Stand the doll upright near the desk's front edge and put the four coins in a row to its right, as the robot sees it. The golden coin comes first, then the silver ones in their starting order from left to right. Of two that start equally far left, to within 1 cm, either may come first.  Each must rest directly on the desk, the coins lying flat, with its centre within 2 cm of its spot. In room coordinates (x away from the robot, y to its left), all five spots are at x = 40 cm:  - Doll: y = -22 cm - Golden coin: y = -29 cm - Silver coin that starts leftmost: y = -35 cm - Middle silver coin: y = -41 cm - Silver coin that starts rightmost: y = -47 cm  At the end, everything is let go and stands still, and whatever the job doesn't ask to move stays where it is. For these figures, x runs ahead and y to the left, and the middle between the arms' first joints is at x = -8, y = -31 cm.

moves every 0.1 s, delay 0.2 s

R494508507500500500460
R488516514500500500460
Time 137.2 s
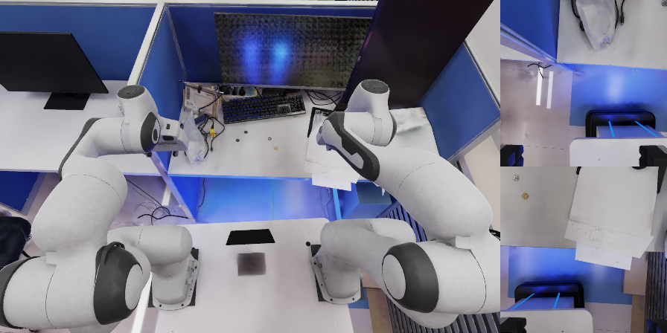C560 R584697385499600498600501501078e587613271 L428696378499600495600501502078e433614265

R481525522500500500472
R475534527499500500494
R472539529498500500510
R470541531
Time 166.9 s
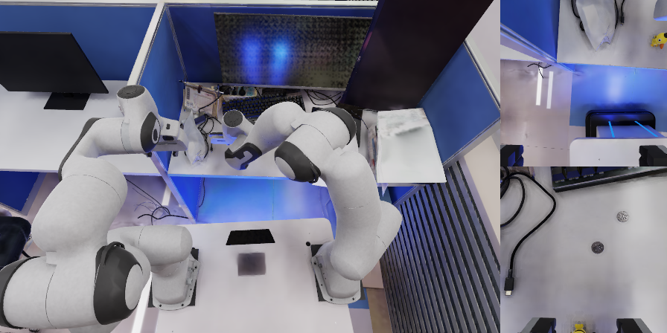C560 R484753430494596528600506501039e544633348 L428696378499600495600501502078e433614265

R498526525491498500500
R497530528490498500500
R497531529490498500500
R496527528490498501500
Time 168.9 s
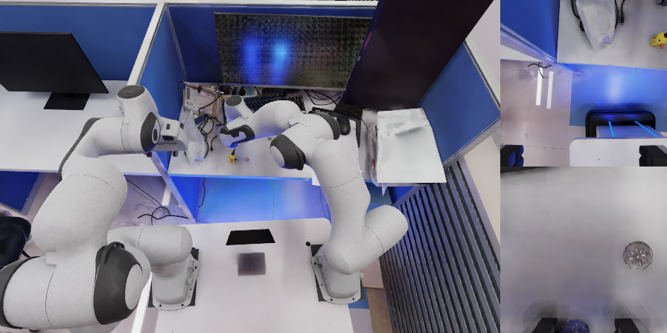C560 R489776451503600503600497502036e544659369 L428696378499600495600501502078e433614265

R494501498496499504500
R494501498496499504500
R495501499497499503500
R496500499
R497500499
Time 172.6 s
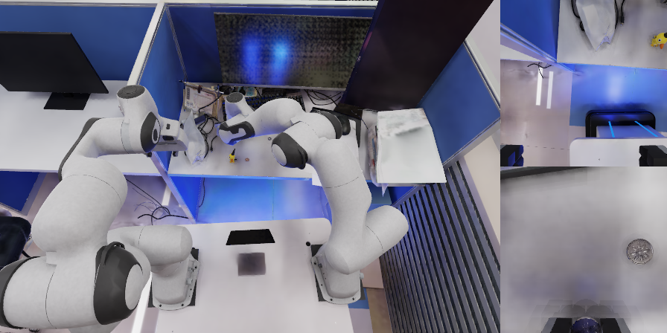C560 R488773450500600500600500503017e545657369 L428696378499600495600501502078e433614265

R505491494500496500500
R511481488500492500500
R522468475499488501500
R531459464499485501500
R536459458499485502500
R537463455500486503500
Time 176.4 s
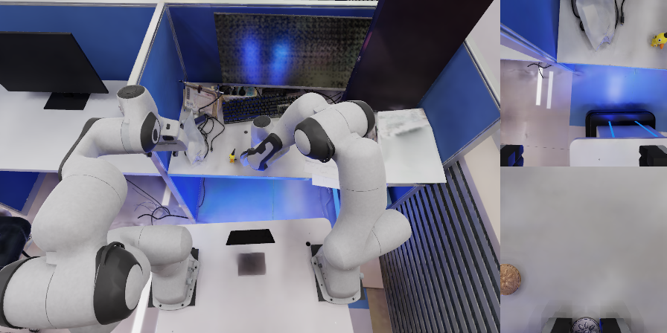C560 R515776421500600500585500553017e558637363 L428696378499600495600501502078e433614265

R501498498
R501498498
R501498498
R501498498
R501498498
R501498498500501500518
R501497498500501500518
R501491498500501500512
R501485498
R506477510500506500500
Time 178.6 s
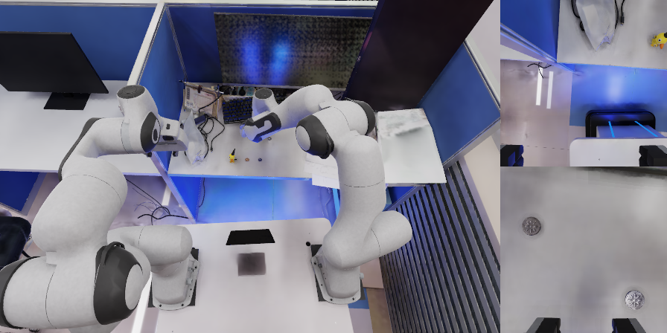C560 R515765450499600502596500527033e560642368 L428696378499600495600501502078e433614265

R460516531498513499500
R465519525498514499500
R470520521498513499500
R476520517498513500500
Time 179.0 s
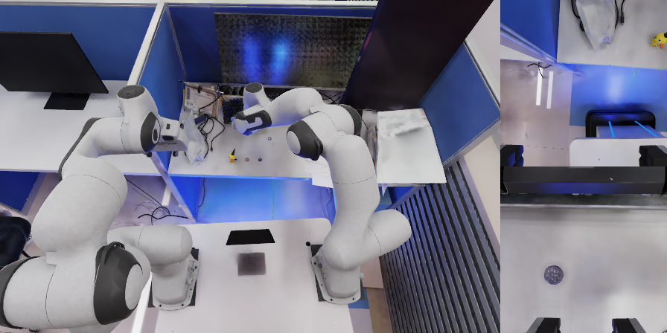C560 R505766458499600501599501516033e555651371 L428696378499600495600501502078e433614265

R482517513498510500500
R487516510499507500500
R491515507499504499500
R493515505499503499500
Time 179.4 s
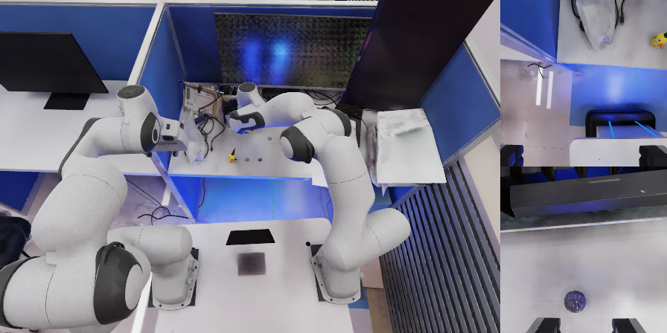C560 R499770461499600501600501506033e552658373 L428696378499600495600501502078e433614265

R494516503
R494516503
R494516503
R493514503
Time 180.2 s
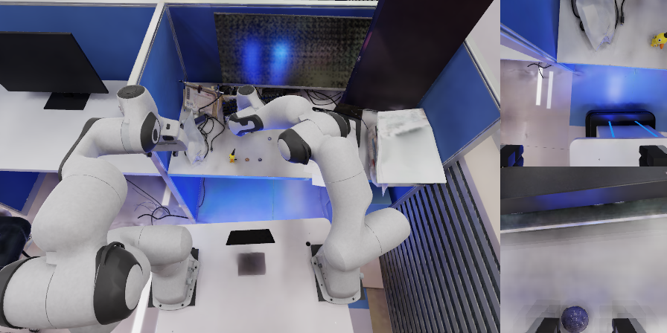C560 R499775462500600500600500505033e551662374 L428696378499600495600501502078e433614265

R494506503
R494506502
R496505501
R498503501
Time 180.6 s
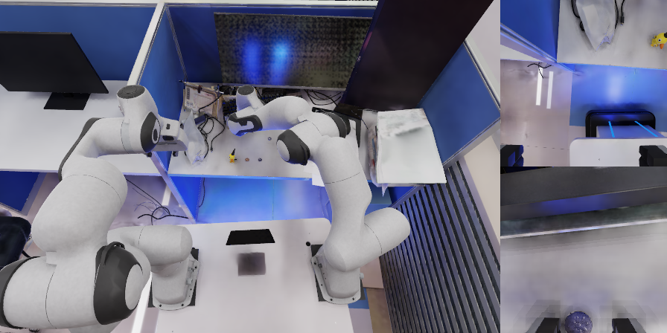C560 R498775463500600501600500504033e550664374 L428696378499600495600501502078e433614265

hold
hold
hold
hold
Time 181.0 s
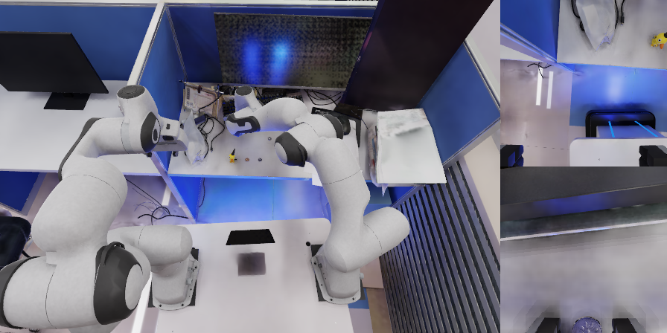C560 R497776463500600500600500503033e549665374 L428696378499600495600501502078e433614265

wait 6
R502500499500500500495
R502500499500500500495
R502500499500500500494
R501500499500500500494
R500500499500500501494
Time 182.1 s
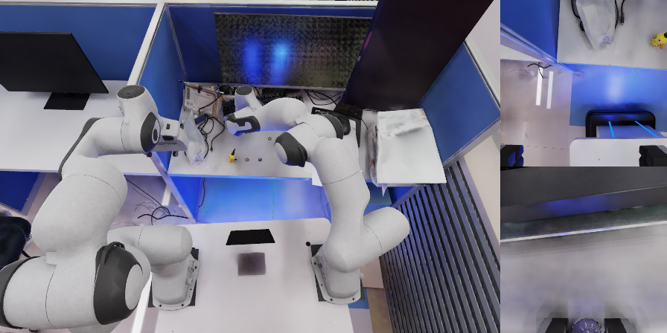C560 R497776463500600500600500503023e549665374 L428696378499600495600501502078e433614265

R500500499500500500494
R500495498500499500494
R499490498500499500495
R498490498500499500494
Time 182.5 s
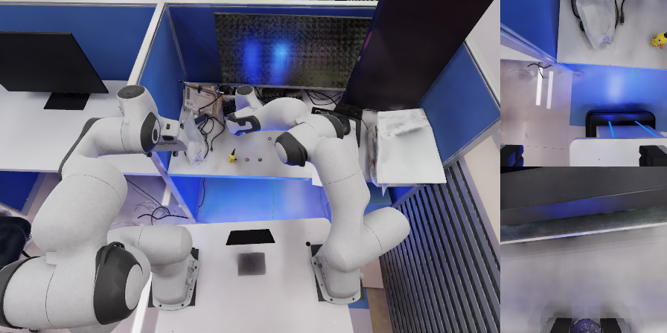C560 R498776463500600500600500502017e549665374 L428696378499600495600501502078e433614265

R498490498500499500507
R498490498
R498490498
R498490498
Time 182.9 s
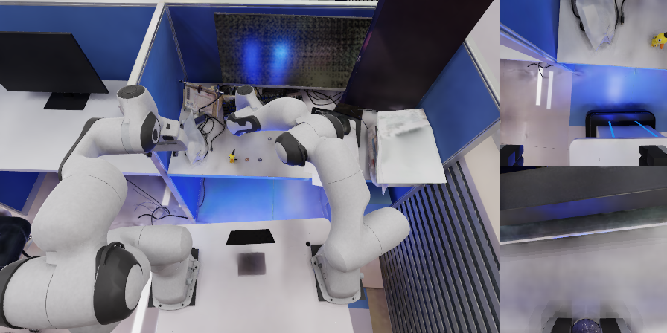C560 R498776463500600500600500502017e549665374 L428696378499600495600501502078e433614265

R499491497
R499493496
R500496495
R500499496
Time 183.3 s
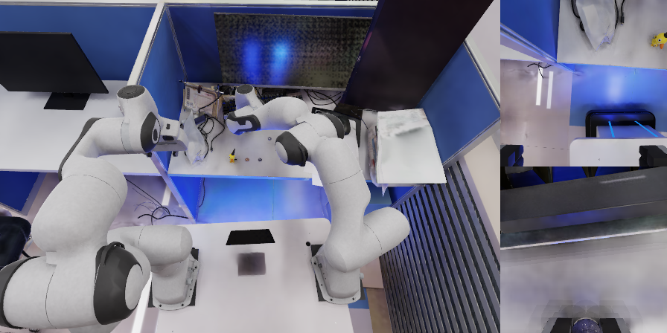C560 R498775464500600501600500502017e549665374 L428696378499600495600501502078e433614265

R500501497
hold
hold
hold
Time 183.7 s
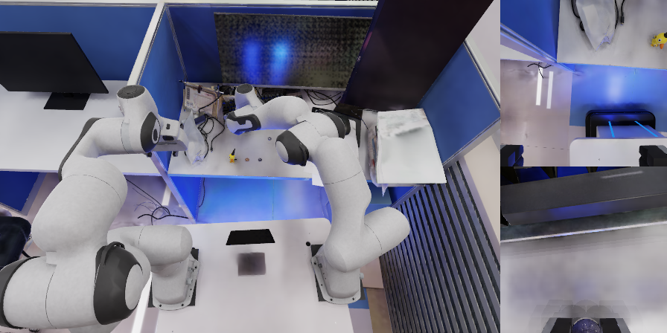C560 R497773463500600500600500503017e549663373 L428696378499600495600501502078e433614265

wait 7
R505490494
R511480486
R520480474
R527482464
R528487465
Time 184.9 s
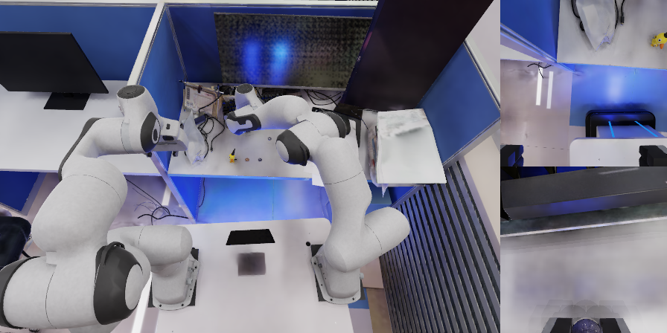C560 R498772461501600500600500503017e550661372 L428696378499600495600501502078e433614265

R531493461
R533496458
R531497461
R533497459
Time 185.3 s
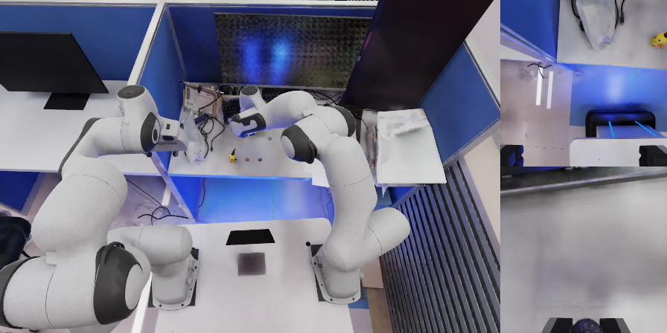C560 R504769454501600498600499503017e552651369 L428696378499600495600501502078e433614265

R533496458
R531495461
R532495460
R533494459502500502500
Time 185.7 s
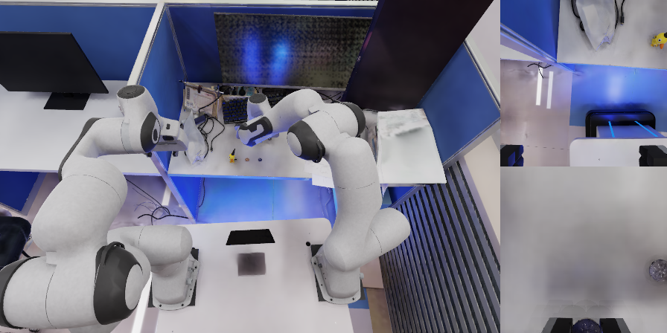C560 R513769442501600498600499503017e556642365 L428696378499600495600501502078e433614265

R531494463503500502500
R530497465503501502500
R527499468503501502500
R523501472503501501500
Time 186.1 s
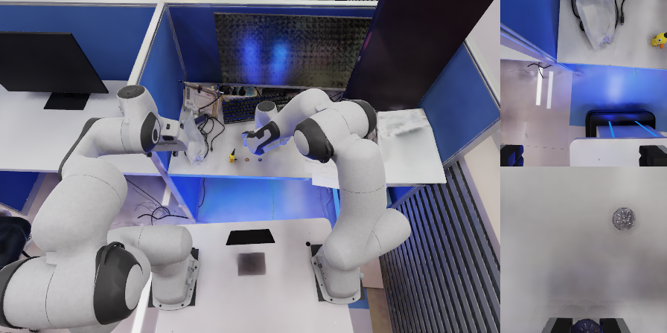C560 R521769432501600498600499504017e559636362 L428696378499600495600501502078e433614265

R517500481
R514502487
R512504491503500501500
R512506493503500502500
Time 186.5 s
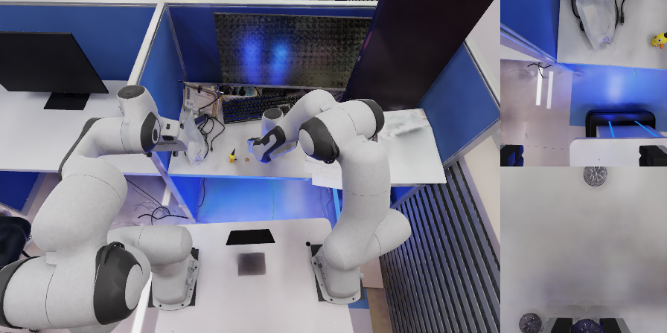C560 R526770424501600497600499503017e561632359 L428696378499600495600501502078e433614265

R510505495503500502500
R508506498503501501500
R506507500503501501500
R504509502503501501500
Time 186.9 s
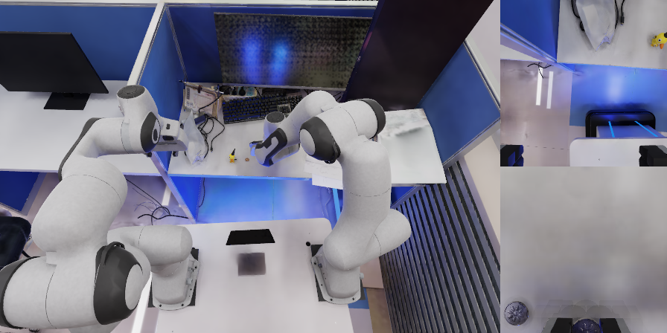C560 R528772421501600498600499504017e561631359 L428696378499600495600501502078e433614265

R504511503503501501500
R503512504503501501500
R503512504503501501500
R503510505503501501500
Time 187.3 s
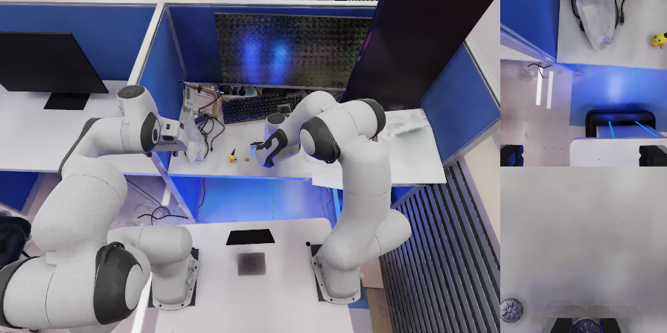C560 R529773420501600498600499504017e561632359 L428696378499600495600501502078e433614265

R503508505503501501500
R503507505503501501500
R503506506503501501500
R503506506503501501500
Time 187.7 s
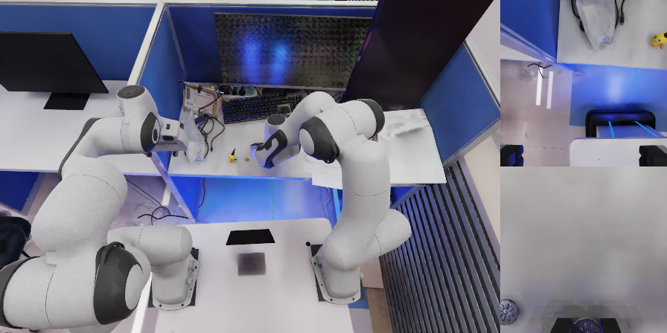C560 R529774420501600497600499504017e561632360 L428696378499600495600501502078e433614265

R503506504
R502505503
R501503501
hold
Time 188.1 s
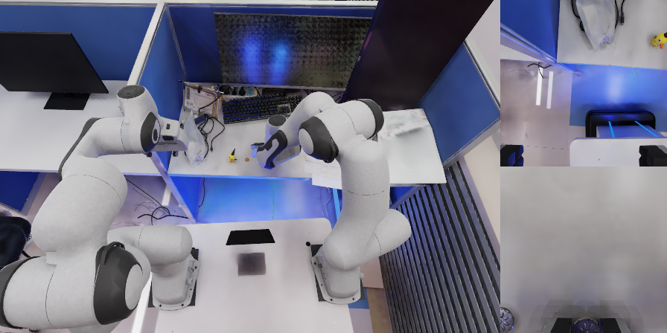C560 R530775421500600500600500503017e561633360 L428696378499600495600501502078e433614265

hold
hold
hold
hold
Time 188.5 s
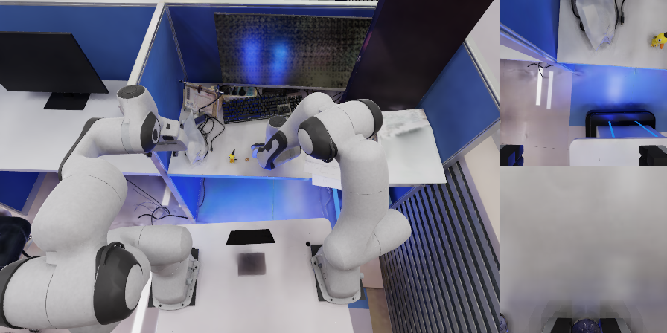C560 R530776421500600500600500503017e561634361 L428696378499600495600501502078e433614265

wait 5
R499498501500500500518
R499498500500500500518
R500493500500500500513
R500487499
R500478508
R500472515
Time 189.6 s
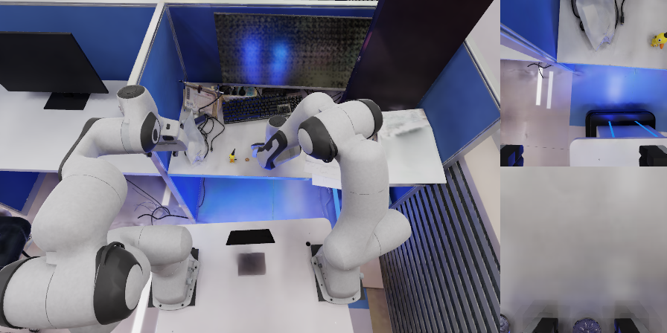C560 R530775422500600501600500503036e561633360 L428696378499600495600501502078e433614265

R500477527
R500484538
R501493534497500499500
R500501538497499500500
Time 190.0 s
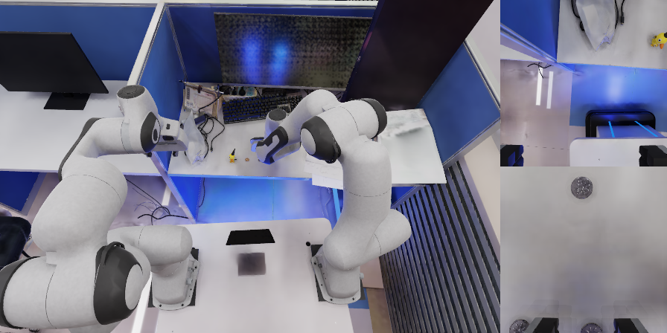C560 R529769427499600503600501502035e562631359 L428696378499600495600501502078e433614265

R499507541497499500500
R498511538497499500500
R497514539496499500500
R496516536496499500500
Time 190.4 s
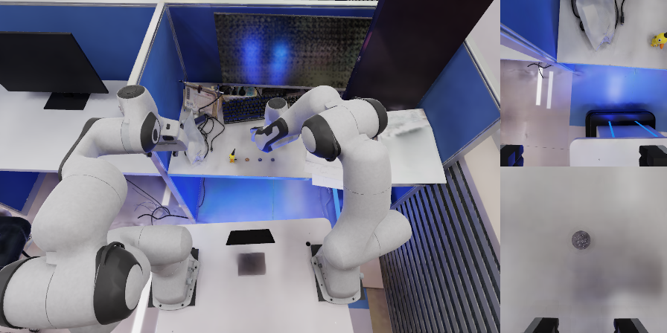C560 R529765437500600503600500502035e563632361 L428696378499600495600501502078e433614265

R496516531497499500500
R496519526497499500500
R496521521497499500500
R497520517497499500500
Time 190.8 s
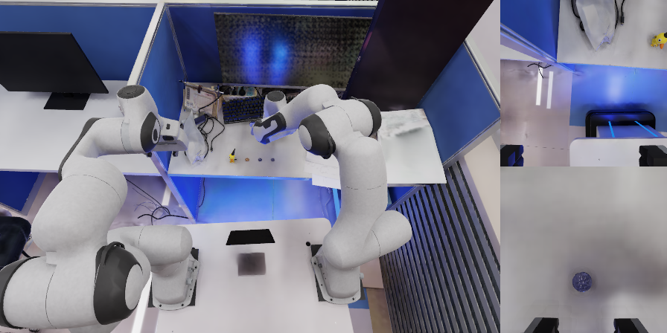C560 R528766447500600503600500502035e562638365 L428696378499600495600501502078e433614265

R498519512497499500500
R499518507497499500500
R500517504497499500500
R500517503497499500500
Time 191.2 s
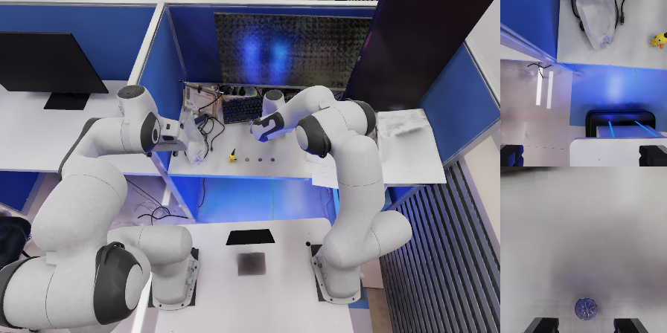C560 R527770452500600503600500502035e562643369 L428696378499600495600501502078e433614265

R500516502
R500517502
R500514502
R500511503
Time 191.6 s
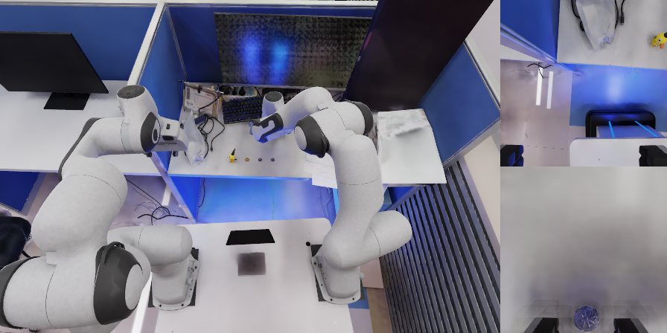C560 R527773452500600502600500503035e561646370 L428696378499600495600501502078e433614265

R500509503
R500507503
R500507503
R500507502
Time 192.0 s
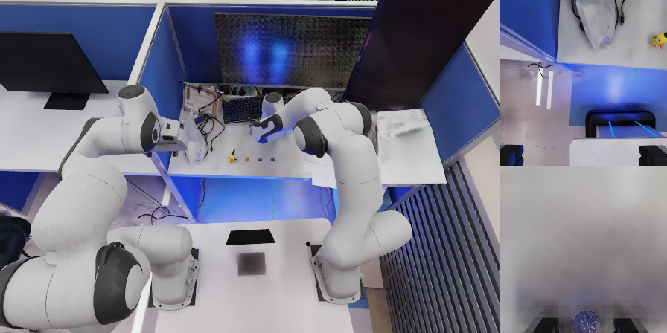C560 R527775452501600501600499503035e561647371 L428696378499600495600501502078e433614265

R500506502
R500505501
R499502500
hold
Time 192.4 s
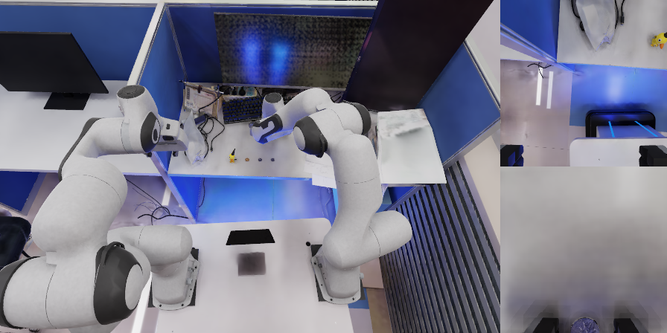C560 R527776453501600501600499504035e561648371 L428696378499600495600501502078e433614265

hold
hold
hold
hold
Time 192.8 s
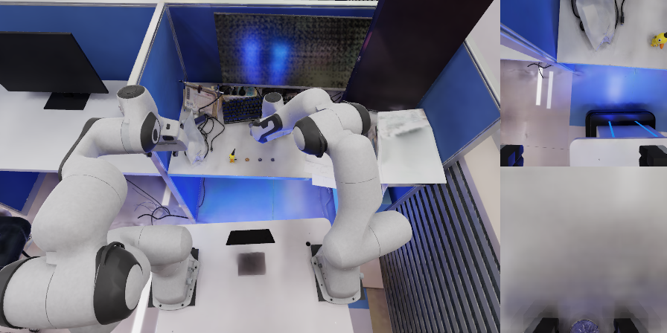C560 R527776453501600500600499504035e561648372 L428696378499600495600501502078e433614265

hold
hold
hold
hold
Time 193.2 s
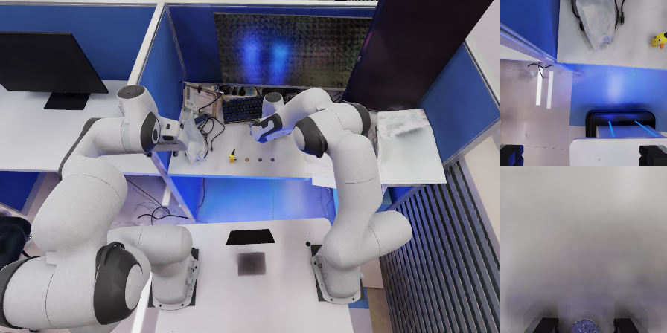C560 R527776453500600500600500503035e561648372 L428696378499600495600501502078e433614265

R499501500500500501495
R499501500500500501495
R500501500500500500494
R501501499500500500494
R501501499500500500495
R499501499500500500494
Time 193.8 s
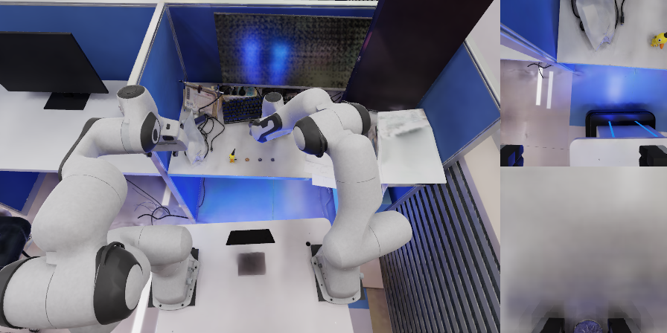C560 R527776453500600500600500503025e561648372 L428696378499600495600501502078e433614265

R498496498500500500494
R498491498500500500494
R498491498500500500494
R498491498500500500495
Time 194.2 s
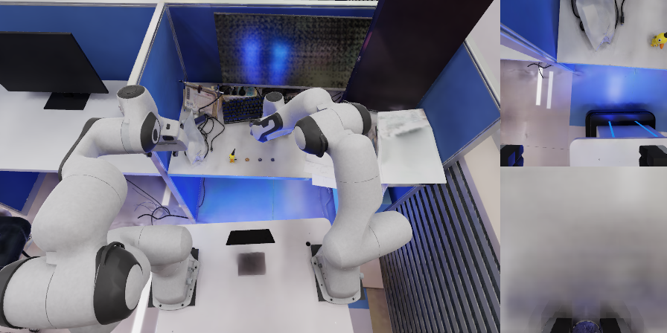C560 R528776453500600499600500503017e561648372 L428696378499600495600501502078e433614265

R498491498500500500495
R500491499501500500507
R501491499
R502491499
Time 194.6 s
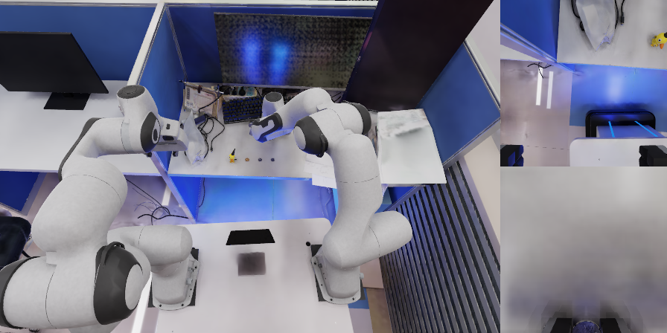C560 R527776453499600499600501503017e561648372 L428696378499600495600501502078e433614265

R502492499
R502495497
R503498496
R503500495
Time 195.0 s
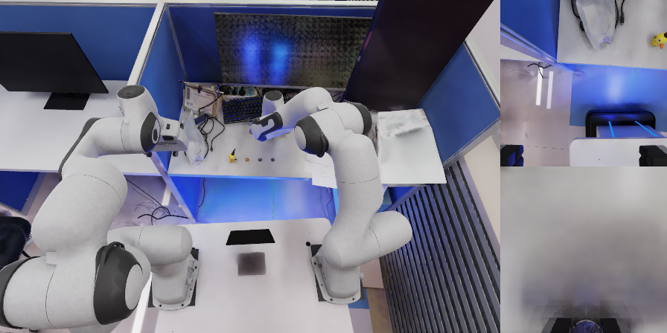C560 R526774454499600500600501503017e561648371 L428696378499600495600501502078e433614265

R503501496
R502500498
hold
hold
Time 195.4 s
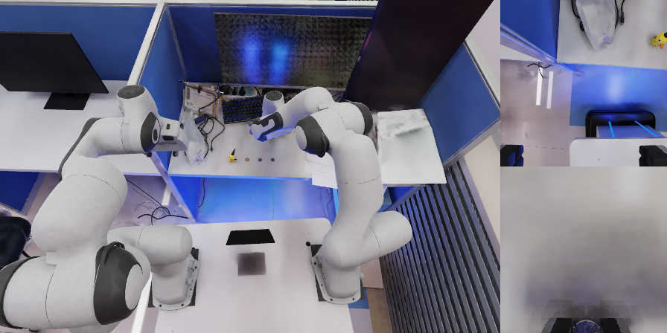C560 R527774453499600500600501503017e562647371 L428696378499600495600501502078e433614265

hold
hold
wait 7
R504491492
R509481483
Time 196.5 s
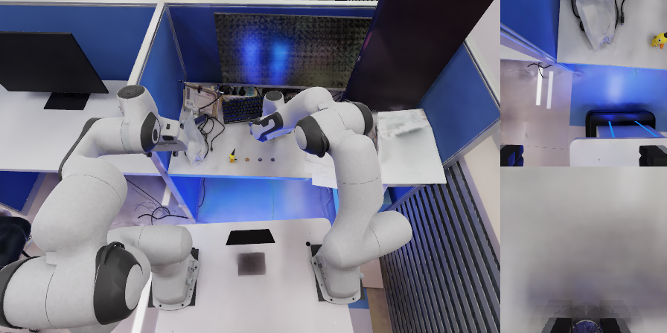C560 R527774453500600500600500503017e562646370 L428696378499600495600501502078e433614265

R515480470
R520482460
R521487459
R523492455
R523495454
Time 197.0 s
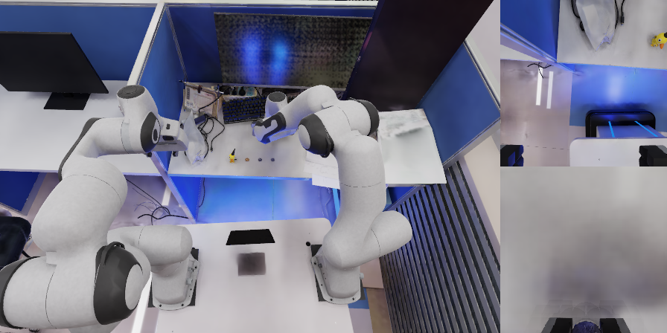C560 R530770448500600500600500503017e563641368 L428696378499600495600501502078e433614265

R523496456
R522498457
R520500462
R517501467
